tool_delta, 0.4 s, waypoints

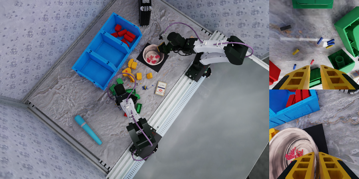R 169 1225 528, -65 71 26, 63 31 71, 6. L -6 1261 163, 24 97 8, 46 -19 87, 17. Camera 1290, 1 98 20, 100 -1 0

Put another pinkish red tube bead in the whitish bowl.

R500500500500500500495 L501495513504494499499
